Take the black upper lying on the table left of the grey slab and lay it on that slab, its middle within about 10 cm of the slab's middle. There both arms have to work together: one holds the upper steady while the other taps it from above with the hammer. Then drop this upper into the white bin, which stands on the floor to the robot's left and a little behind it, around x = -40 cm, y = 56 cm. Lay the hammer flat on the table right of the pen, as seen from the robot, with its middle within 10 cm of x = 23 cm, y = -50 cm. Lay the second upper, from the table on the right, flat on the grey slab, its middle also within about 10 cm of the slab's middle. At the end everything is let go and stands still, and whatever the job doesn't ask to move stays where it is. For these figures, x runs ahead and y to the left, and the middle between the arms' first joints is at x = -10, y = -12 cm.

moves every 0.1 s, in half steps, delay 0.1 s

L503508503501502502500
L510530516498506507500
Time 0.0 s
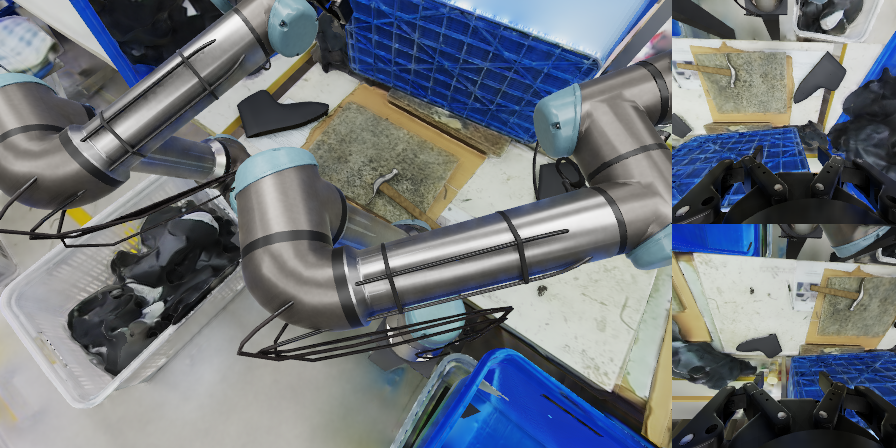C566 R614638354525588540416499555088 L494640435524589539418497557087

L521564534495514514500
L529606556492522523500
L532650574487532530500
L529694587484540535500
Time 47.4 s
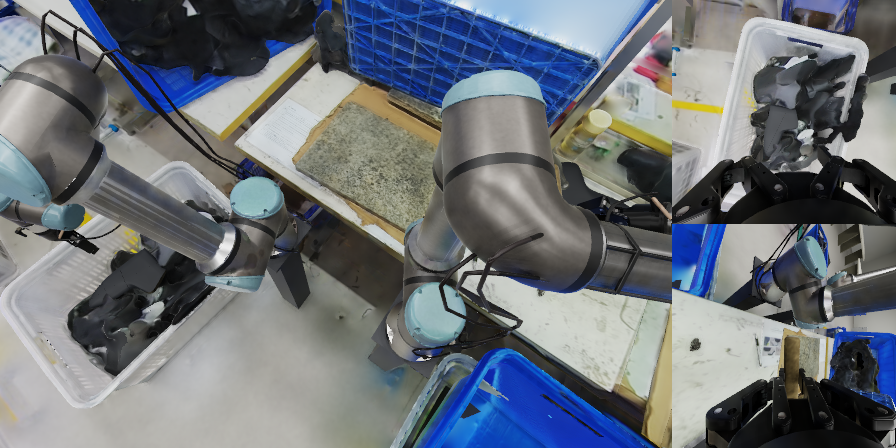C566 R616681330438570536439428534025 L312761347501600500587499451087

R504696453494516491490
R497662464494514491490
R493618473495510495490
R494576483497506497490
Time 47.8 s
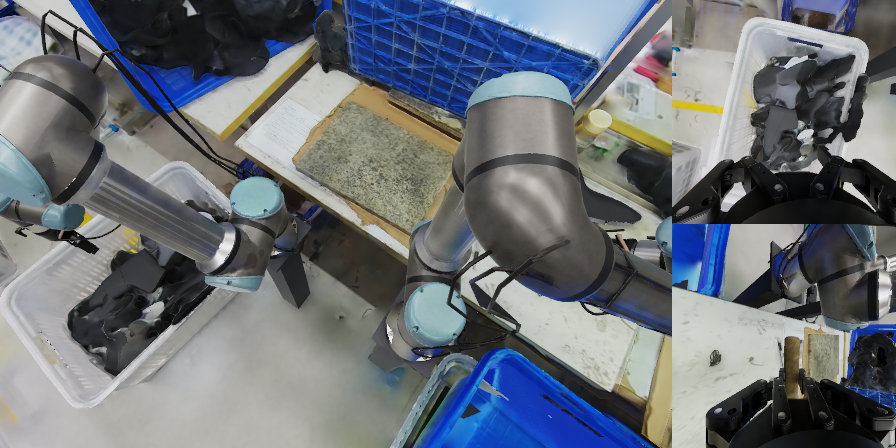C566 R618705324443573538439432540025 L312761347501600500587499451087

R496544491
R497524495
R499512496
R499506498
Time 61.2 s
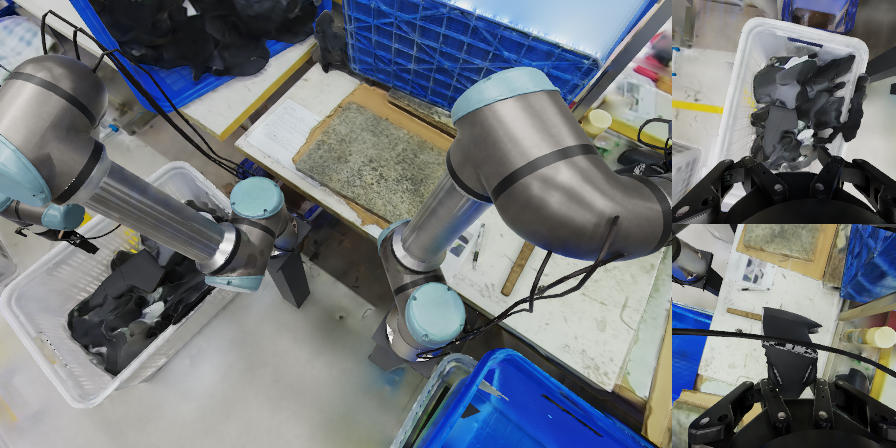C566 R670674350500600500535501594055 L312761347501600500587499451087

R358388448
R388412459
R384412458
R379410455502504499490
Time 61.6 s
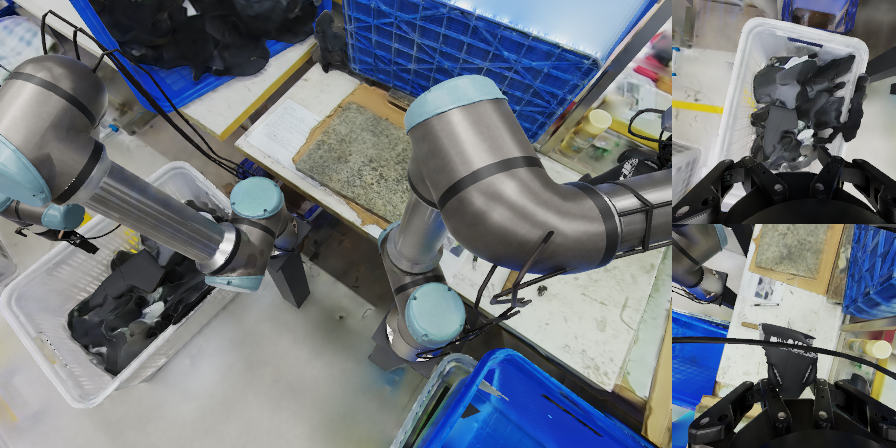C566 R655662345500600500537501593055 L312761347501600500587499451087

R365402451
R390422460
R384420458500504500490
R377416456
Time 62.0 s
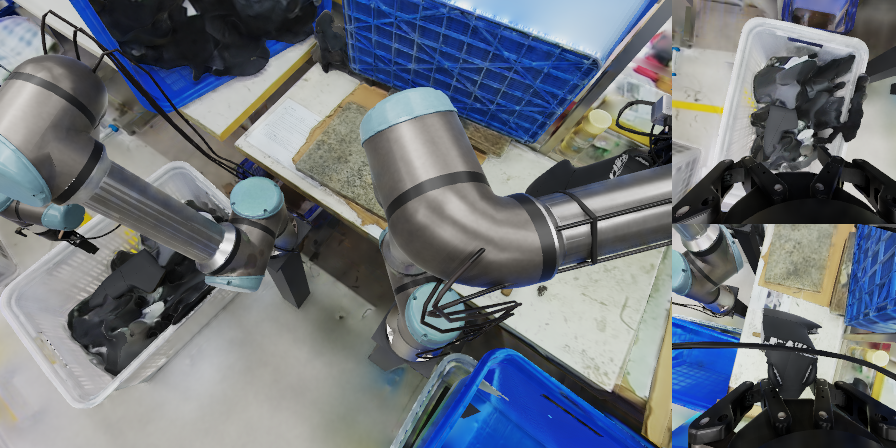C566 R641652340500600500538500592055 L312761347501600500587499451087

R361408452500506500490
R350400446
R382420459
R418444470
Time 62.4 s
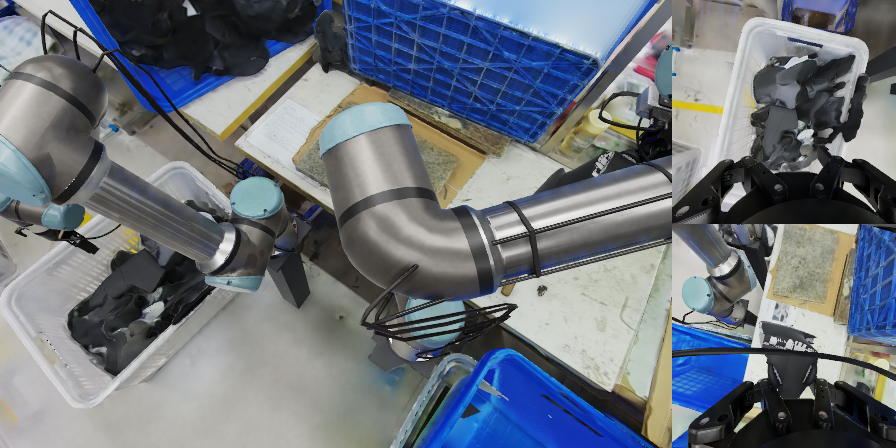C566 R625642334499600500540500592055 L312761347501600500587499451087

R452466484
R475482492
R488490495
R493494498
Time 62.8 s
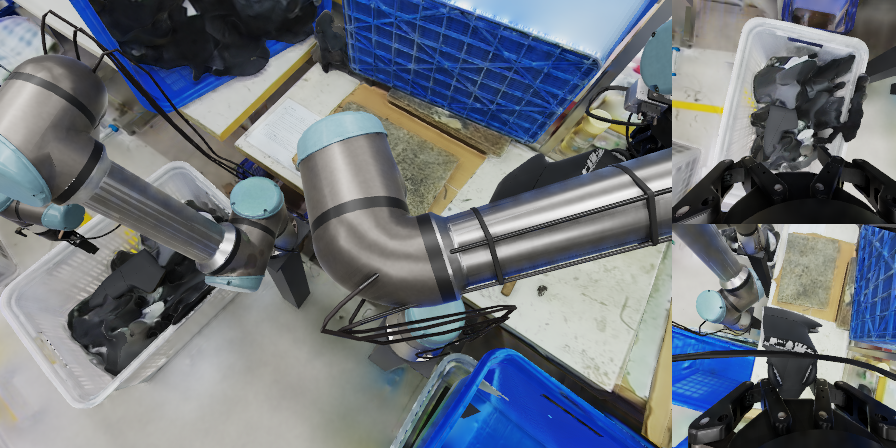C566 R617637332499600500541500591055 L312761347501600500587499451087

R498496499
hold
hold
hold
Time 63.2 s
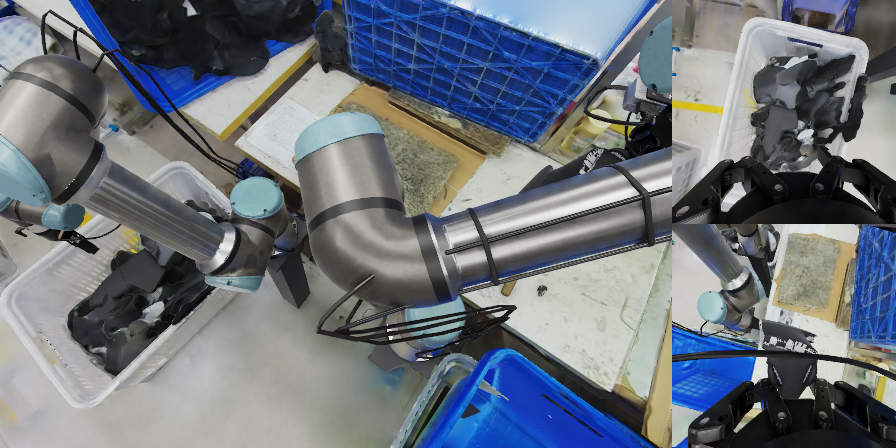C566 R617636331500600500541500591055 L312761347501600500587499451087

R502502506
R499506521
R495514545
R486524574
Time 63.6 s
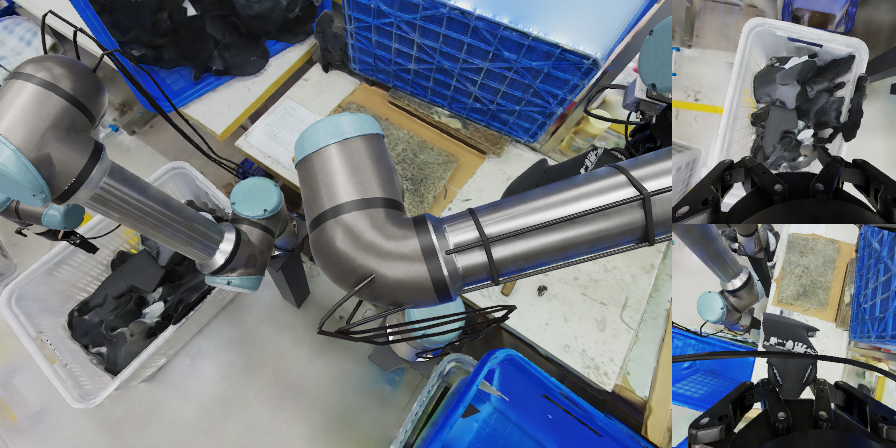C566 R617636332500600500541500591055 L312761347501600500587499451087

R476534606
R459546635
R439556663
R412564686
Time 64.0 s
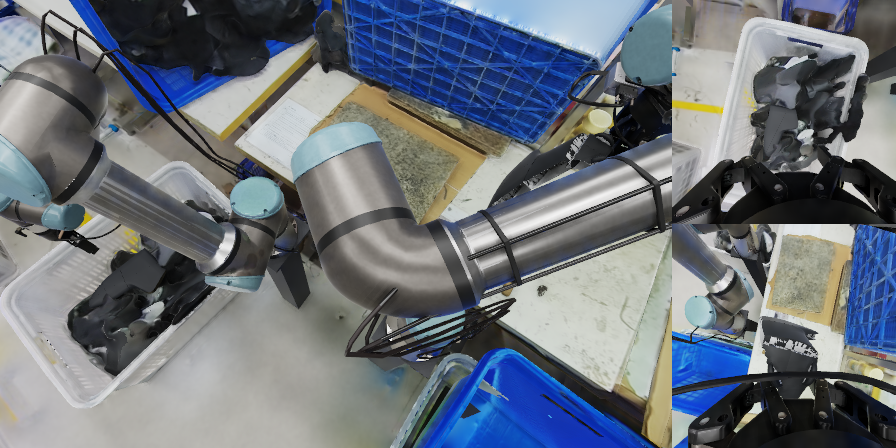C566 R614639343500600500541500591055 L312761347501600500587499451087

R383574702
R350580711
R375564663
R348570662
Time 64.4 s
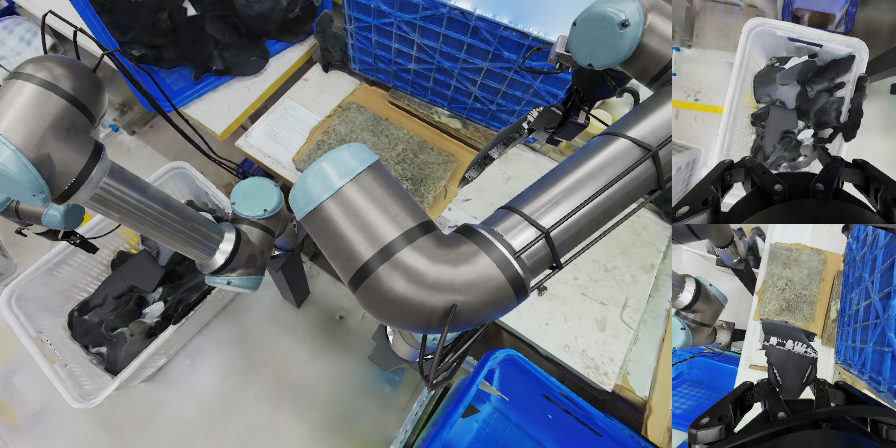C566 R602647367500600500541500591055 L312761347501600500587499451087

R320574657
R350562622
R317570622
R288576615
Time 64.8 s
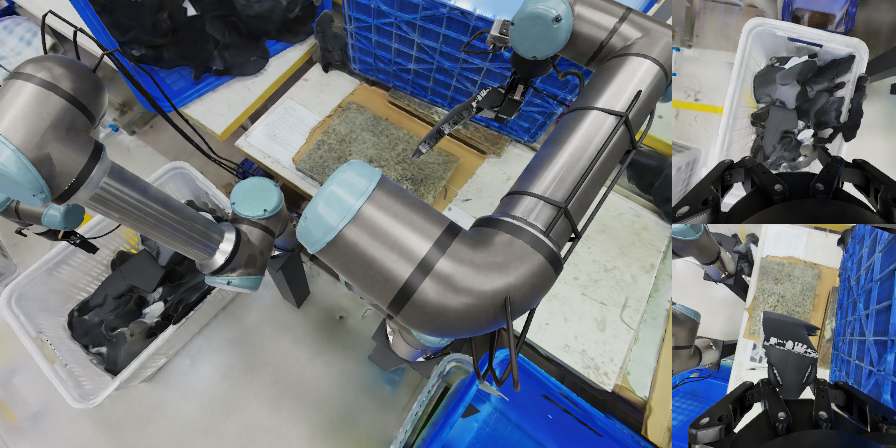C566 R584655385500600500541500591055 L312761347501600500587499451087

R326562587
R298568582
R279572570
R255578560
